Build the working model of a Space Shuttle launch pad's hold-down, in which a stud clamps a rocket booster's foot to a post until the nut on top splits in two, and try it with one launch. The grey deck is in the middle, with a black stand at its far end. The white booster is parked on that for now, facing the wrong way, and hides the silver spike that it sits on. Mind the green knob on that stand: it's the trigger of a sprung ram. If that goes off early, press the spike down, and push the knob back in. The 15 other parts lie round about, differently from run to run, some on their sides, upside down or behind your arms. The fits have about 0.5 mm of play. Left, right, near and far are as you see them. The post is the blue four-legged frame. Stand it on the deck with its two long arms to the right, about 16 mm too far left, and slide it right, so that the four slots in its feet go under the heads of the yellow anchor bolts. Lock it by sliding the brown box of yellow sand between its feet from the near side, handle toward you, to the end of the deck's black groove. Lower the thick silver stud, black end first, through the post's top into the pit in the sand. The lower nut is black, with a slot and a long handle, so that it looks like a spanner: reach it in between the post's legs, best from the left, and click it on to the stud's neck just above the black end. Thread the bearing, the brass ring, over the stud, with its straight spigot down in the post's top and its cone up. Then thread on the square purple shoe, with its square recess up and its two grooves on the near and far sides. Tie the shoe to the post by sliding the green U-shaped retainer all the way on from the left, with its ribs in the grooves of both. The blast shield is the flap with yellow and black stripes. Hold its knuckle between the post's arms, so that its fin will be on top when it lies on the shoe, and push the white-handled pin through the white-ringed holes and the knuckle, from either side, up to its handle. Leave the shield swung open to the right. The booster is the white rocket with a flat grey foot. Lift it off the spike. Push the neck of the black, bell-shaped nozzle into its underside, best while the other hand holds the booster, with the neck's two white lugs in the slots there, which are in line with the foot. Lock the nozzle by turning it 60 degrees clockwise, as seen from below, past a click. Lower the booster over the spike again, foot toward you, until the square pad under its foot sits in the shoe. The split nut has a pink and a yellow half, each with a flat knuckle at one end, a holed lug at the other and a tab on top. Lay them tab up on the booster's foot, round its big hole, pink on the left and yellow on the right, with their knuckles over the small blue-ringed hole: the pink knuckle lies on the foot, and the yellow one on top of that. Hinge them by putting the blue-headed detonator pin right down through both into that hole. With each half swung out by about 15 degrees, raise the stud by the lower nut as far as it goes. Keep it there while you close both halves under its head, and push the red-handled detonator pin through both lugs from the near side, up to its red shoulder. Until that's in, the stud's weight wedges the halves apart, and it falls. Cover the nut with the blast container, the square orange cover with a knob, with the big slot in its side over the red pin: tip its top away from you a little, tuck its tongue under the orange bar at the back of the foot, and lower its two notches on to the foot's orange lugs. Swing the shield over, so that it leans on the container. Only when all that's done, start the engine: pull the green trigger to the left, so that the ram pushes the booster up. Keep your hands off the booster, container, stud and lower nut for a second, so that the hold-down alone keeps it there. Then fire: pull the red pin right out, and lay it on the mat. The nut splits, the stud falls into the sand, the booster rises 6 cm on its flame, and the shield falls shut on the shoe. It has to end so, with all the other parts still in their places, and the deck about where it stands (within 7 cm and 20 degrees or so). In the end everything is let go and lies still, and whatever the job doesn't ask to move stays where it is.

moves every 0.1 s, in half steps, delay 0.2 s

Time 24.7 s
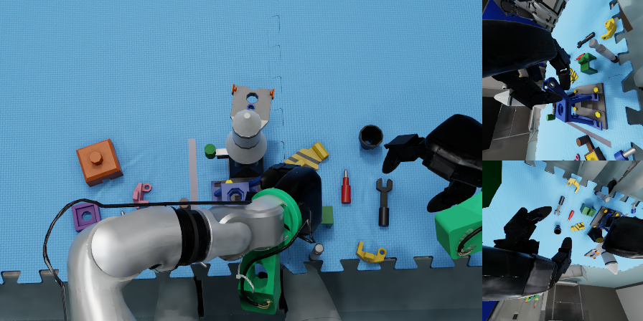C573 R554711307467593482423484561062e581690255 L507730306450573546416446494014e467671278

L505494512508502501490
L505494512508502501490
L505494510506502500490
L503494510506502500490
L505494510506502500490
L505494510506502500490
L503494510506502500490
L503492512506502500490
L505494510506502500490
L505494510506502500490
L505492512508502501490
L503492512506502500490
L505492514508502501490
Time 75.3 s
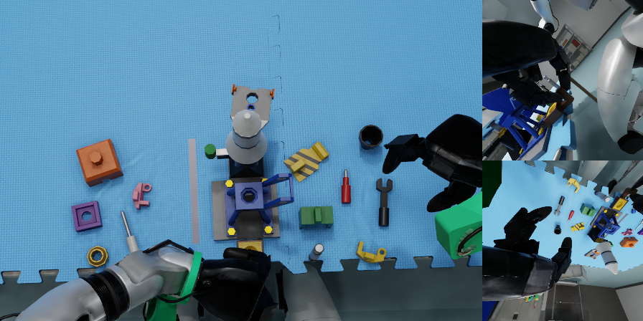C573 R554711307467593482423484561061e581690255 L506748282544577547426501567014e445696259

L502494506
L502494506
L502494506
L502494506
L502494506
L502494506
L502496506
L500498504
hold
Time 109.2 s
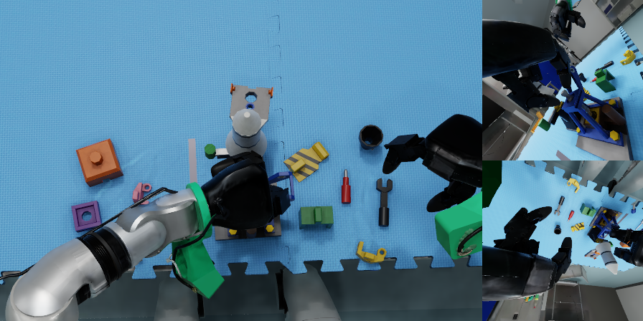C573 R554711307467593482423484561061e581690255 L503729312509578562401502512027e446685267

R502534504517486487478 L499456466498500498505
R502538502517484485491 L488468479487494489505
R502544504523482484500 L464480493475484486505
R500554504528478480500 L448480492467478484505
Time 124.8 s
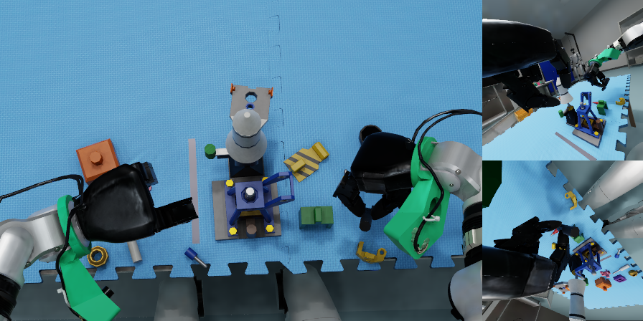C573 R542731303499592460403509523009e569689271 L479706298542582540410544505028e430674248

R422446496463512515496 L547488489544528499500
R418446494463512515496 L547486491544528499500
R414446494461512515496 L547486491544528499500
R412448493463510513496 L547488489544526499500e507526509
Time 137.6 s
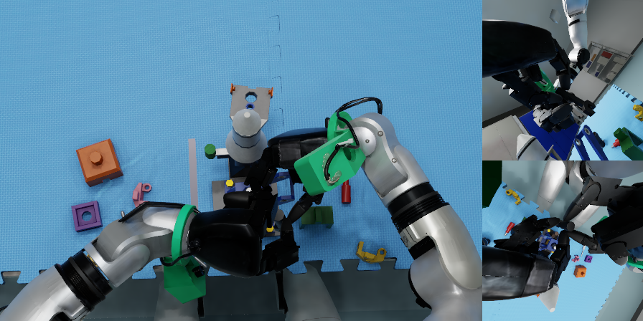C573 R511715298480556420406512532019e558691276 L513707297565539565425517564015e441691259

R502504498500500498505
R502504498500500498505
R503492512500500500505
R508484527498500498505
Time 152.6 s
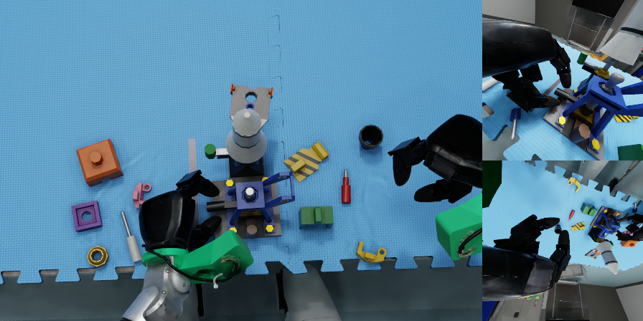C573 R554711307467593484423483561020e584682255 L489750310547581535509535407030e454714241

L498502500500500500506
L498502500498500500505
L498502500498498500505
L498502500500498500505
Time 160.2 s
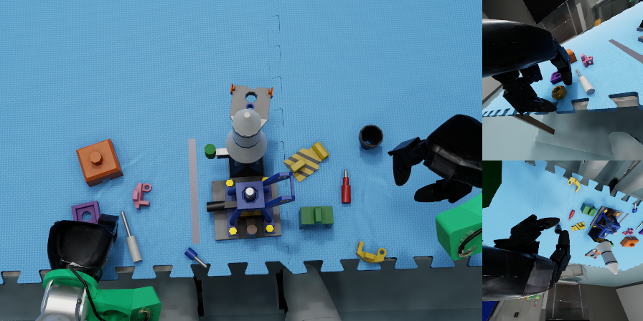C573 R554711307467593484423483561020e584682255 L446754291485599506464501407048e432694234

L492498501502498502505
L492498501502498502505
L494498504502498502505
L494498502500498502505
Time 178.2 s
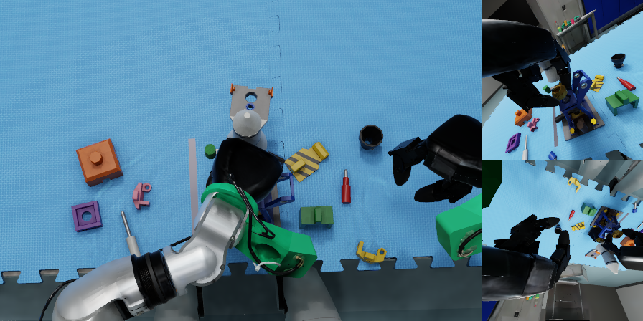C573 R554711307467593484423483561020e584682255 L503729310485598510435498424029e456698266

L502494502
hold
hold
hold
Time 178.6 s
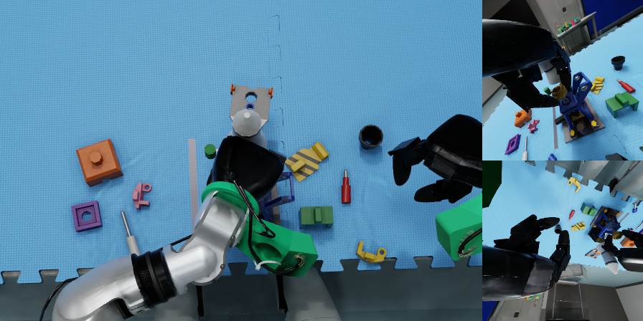C573 R554711307467593484423483561020e584682255 L503728310486598511435499424029e456697266

hold
L498498502
L496500502
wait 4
L500502498
L500502496
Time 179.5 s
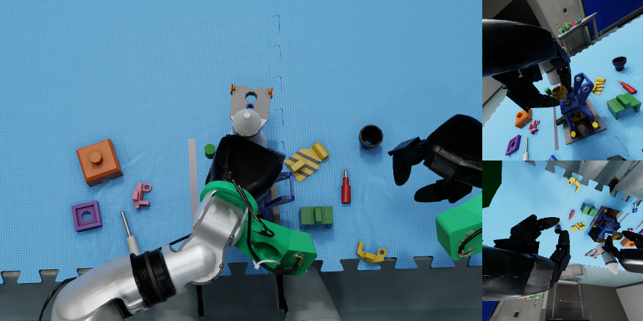C573 R554711307467593484423483561020e584682255 L503727311486598511435500424029e456697266

hold
hold
hold
L498504500
hold
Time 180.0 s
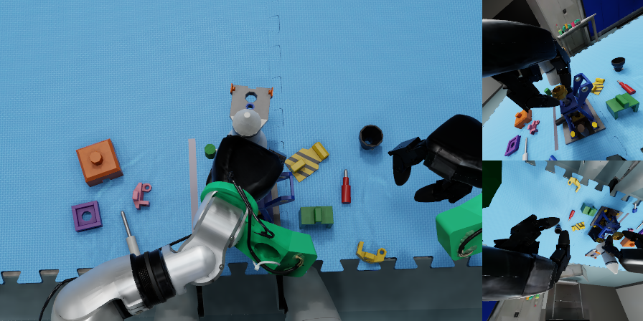C573 R554711307467593484423483561020e584682255 L503727311487598512435500424029e456697266

L498504500
L498506500
L498508500
L500508500
L500508500
L500508500
L500508500498500502490
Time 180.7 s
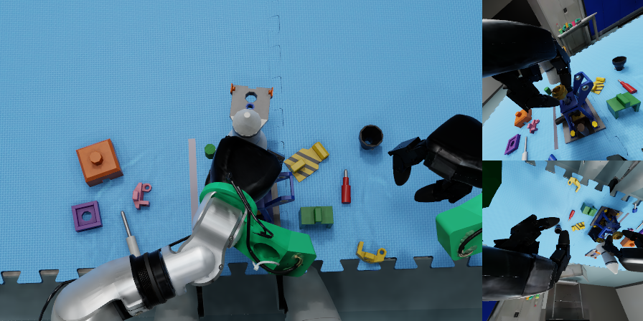C573 R554711307467593484423483561020e584682255 L502728311487598511435500424029e456698266

L502508498
L500508498
L500508498
L500506498
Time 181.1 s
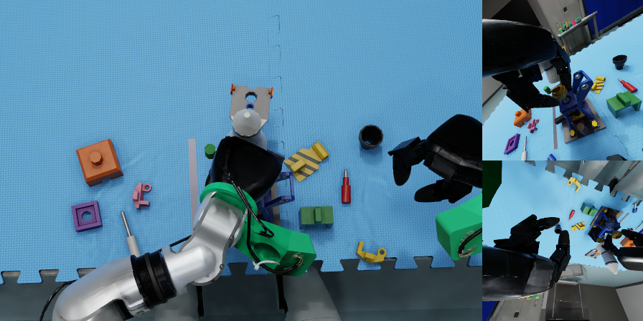C573 R554711307467593484423483561020e584682255 L502729311486598511436499423029e456698266

L500506500
hold
hold
hold
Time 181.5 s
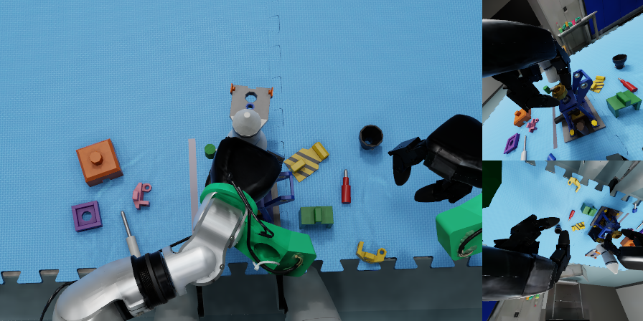C573 R554711307467593484423483561020e584682255 L502729311486598511436499423029e456698266

hold
L500508498
L502514498
L502516500
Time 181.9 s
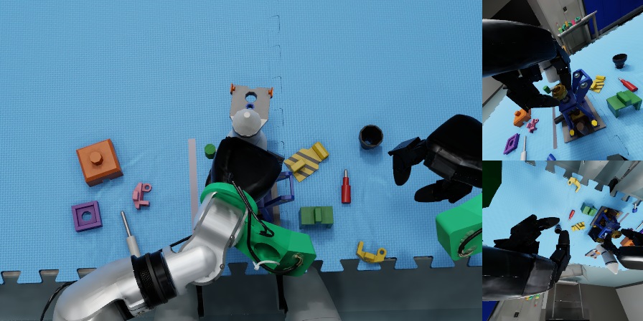C573 R554711307467593484423483561020e584682255 L502730311486598511436499424029e456698266

L500518502
L500510500
L500508498
L498508498
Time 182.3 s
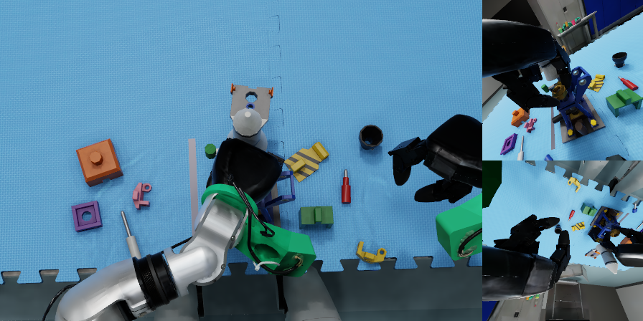C573 R554711307467593484423483561020e584682255 L503731311486598511435500424029e456699265

L498508498
L498508498
L498506496
L498506496
L498506496
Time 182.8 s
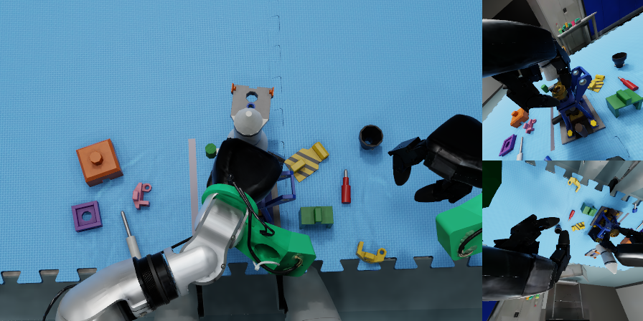C573 R554711307467593484423483561020e584682255 L503732311486598512435500424029e457699265

L498506496
L498506496
L498506496
L498506496
L498506498
L498506498498500502531
L498506498498500502531
L498504498498500502526
L502500498500502500516
L504500498500502498511
L504500498500502498509
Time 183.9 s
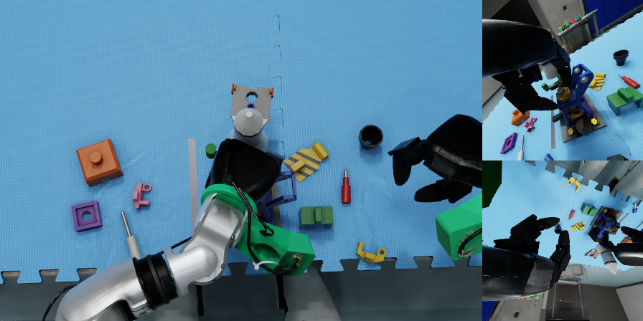C573 R554711307467593484423483561020e584682255 L502732311485598511436499423042e456699265

L504498498500502498508
L504498498500502500507
L504498498500502500507
L504498500500502500507
L504498500500502500506
L504498500500502500506
L502498500500502500506
L502498500502502500506
L504498500502502498506
L504498500502502498506
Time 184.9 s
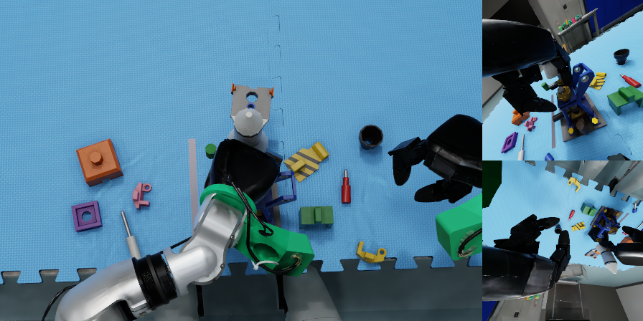C573 R554711307467593484423483561020e584682255 L502733311485598510436498423046e456699265

L504498500502502498506
L504498500500502498506
L504498500500502500506
L504498500500502500506
L506468496500500500506
L511438493500500500506
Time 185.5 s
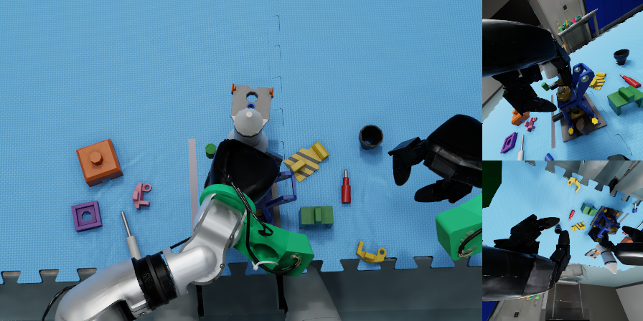C573 R554711307467593484423483561020e584682255 L502733311485598510436499423046e456699265

L513444493502502498506
L506466500506500496506
L498486506504498498505
L497488508504498498505
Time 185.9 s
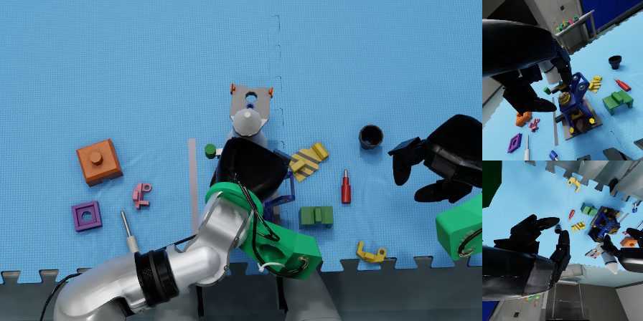C573 R554711307467593484423483561020e584682255 L504727309485598509434497425047e457697267

L497490508504498498505
L497490508504498498505
L499490508504498498505
L500490506504498498505
L500490506504498498505
L499490508504498498505
L500490506504498500505
L500490506504498500505
L498490506504498500505
L499490508506500498505
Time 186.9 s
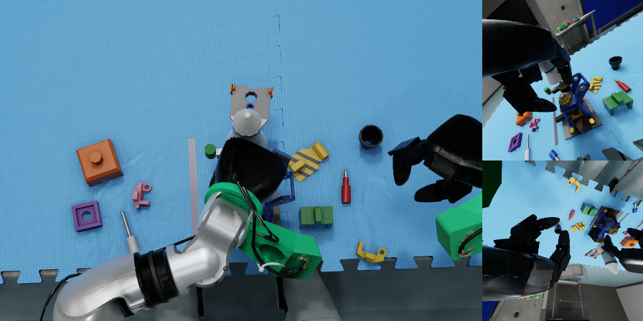C573 R554711307467593484423483561020e584682255 L504726309485599509435497424048e456697267

L499490508506500498505
L481478489504492494515
L460468467501484492515
L449460458501478488513
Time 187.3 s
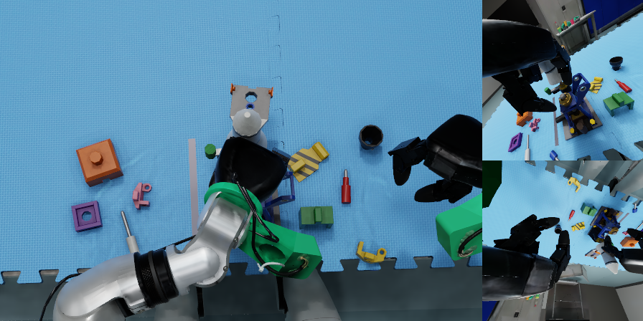C573 R554711307467593484423483561020e584682255 L503726309485599509435497424049e455697266

L449460464503476484510
L438468469501472484508
L445476480503474486506
L443482488503474486506
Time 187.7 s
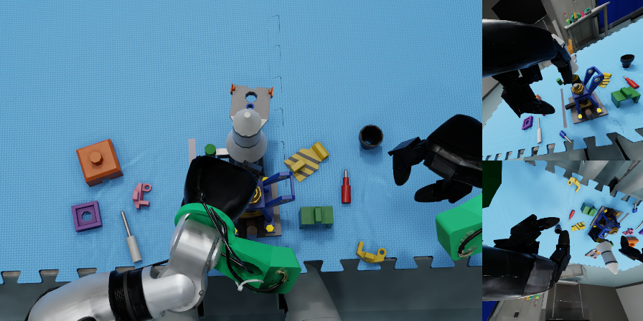C573 R554711307467593484423483561021e584682255 L495723302489599505444498417056e449697263

L434490491503470486506
L442492494503474490505
L442498498503472490505
L434504503505470490505
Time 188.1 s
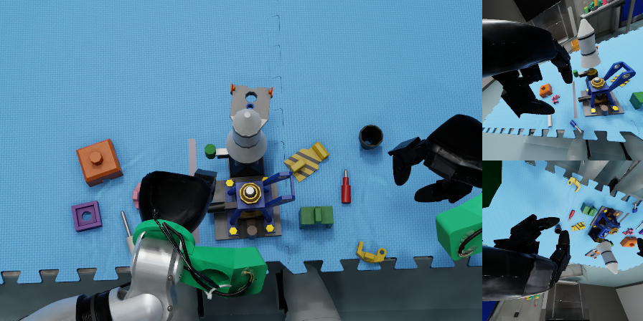C573 R554711307467593484423483561021e584682255 L482722298496600501461499408058e441697254

L436508501503472492505
L435506509504472494505
L431512511504472496505
L431518511502472496505
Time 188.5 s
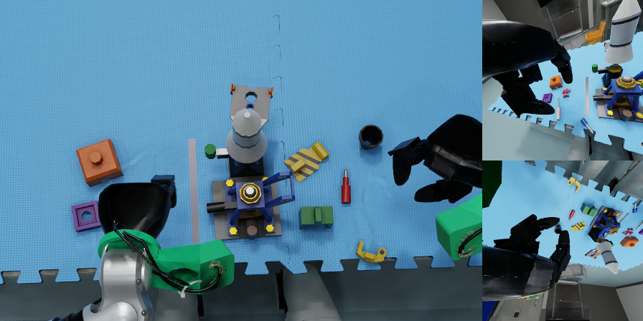C573 R554711307467593484423483561021e584682255 L471725296501600499478500403058e437697246

L429520515504472498505
L426524519504470500505
L424528518504470500505
L428534523504472502505
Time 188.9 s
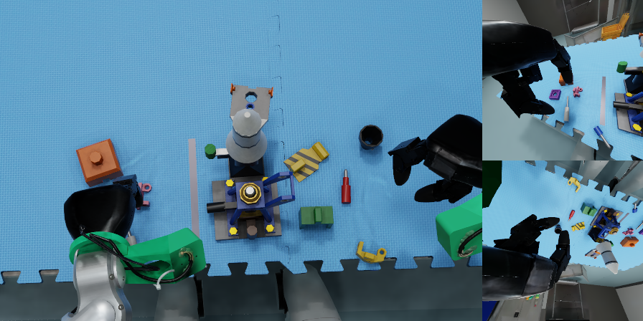C573 R554711307467593484423483561021e584682255 L460730297503600499494499400058e435698240

L430538527504472502505
L434540527502474504505
L455524517500482502505
L465520517502486504505
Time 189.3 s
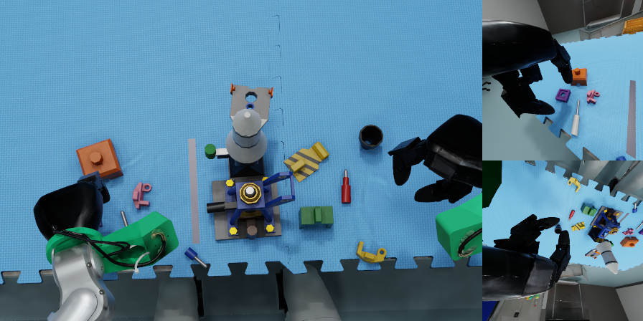C573 R554711307467593484423483561021e584682255 L450736300503600500509500400058e436700237

L470518524504488504505
L470522526502488504505
L472518520502492504505
L481518513502494502505
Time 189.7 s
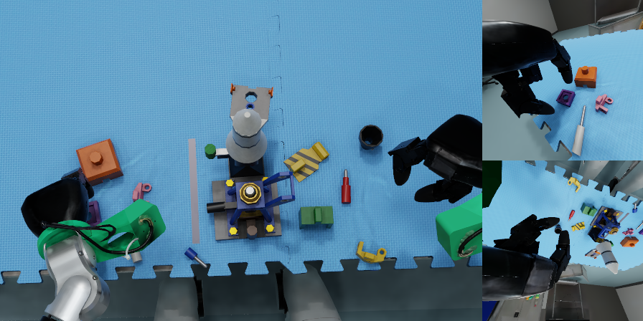C573 R554711307467593484423483561021e584682255 L443742304502600500520500402058e438703239

L487516509502498502505
L491512509502498502505
L491510509502498502505
L493510508502498502505
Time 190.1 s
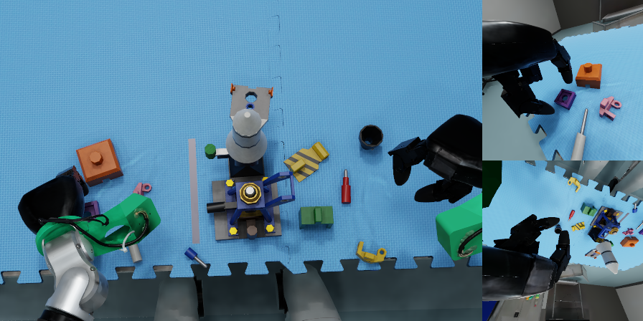C573 R554711307467593484423483561021e584682255 L441746305502600500523500403058e440704241

L494512506502500502505
L494506506502500502505
L496502506502500502505
L498496504502500502505
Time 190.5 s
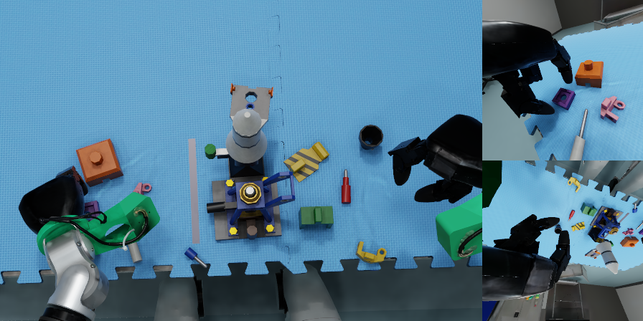C573 R554711307467593484423483561021e584682255 L440749306501600500524500403058e441705242

L498496504502500502505
L498494504502500502505
L498494504502500502505
L496494504502500502505
L496494504502502502505
L496494504502502502505
L496494504502500502505
L496494504502500502505
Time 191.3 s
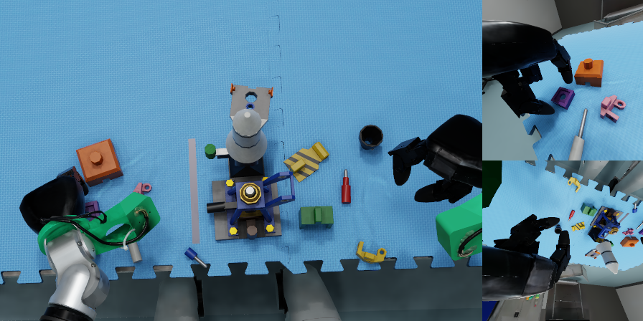C573 R554711307467593484423483561021e584682255 L440749306502600500524500403058e442705242

L494494504502500502505
L496494504502500502505
L496494504502500502505
L494504504502500502505
L494512506504500502505
L494516506502502502505
L494514504502502504505
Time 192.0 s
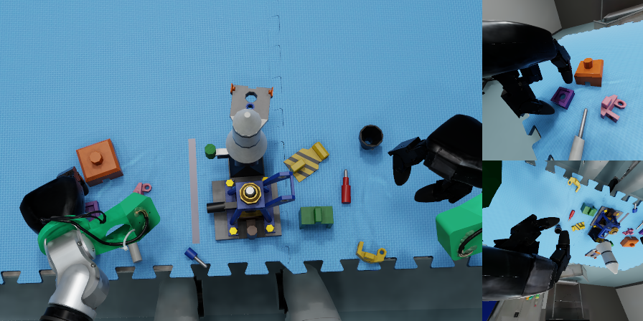C573 R554711307467593484423483561021e584682255 L440750306501600500524500403058e442705242

L494510504502500504505
L496510504502500502505
L496512504502502502505
L496510504502502502505
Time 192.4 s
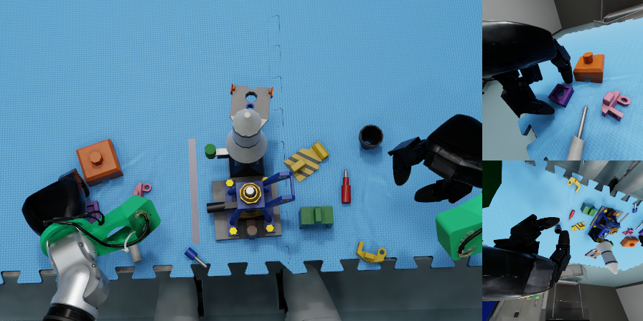C573 R554711307467593484423483561021e584682255 L440753306501600500524500403058e443706242

L498504504502502502505
L498500504502500502505
L498498502502500502505
L498498502500500500505
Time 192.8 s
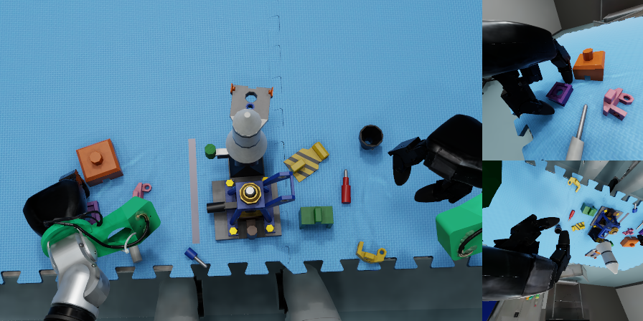C573 R554711307467593484423483561021e584682255 L439755306500600501524501403058e444707243

hold
hold
hold
hold
hold
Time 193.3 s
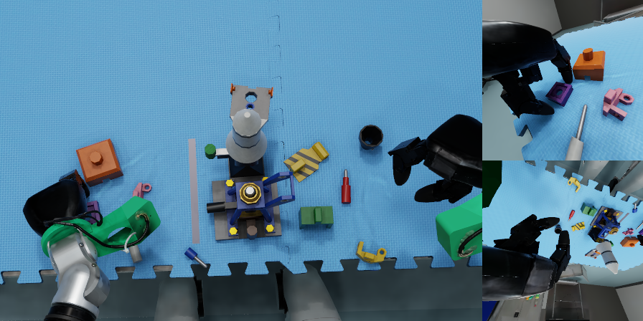C573 R554711307467593484423483561021e584682255 L439755307501600501524501403059e444707243

L500498502502500502460
L500498502502500502460
L500500500500500502460
L500500500500502502465
L500500500500500500465
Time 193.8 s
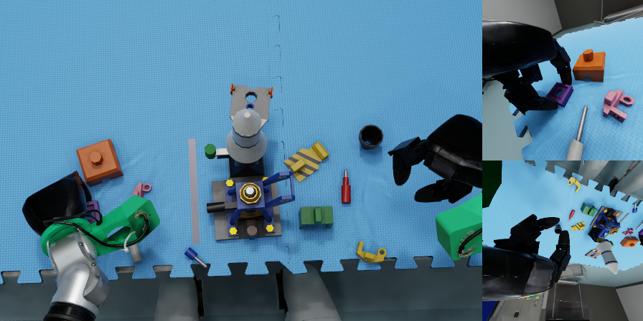C573 R554711307467593484423483561021e584682255 L439755307500600501524501403040e444706243

L500500500500500500465
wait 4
L500484500
L500468500
L500456500
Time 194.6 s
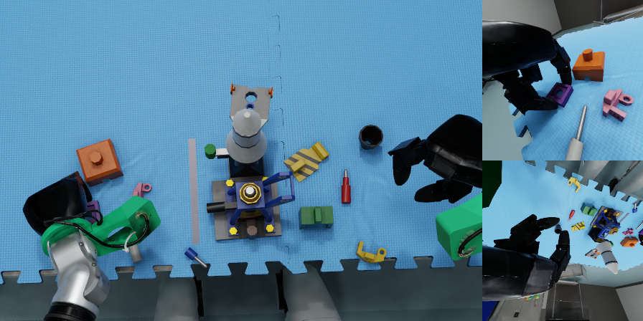C573 R554711307467593484423483561021e584682255 L439755307500600501524501403040e444706243

L498454500
L496470500
L498484500
L496494500
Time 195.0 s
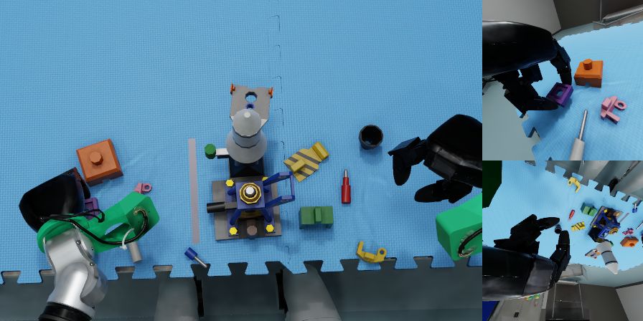C573 R554711307467593484423483561021e584682255 L440749307501600500523500403040e441705242

L494496500
L492496499
L492496501
L494496502
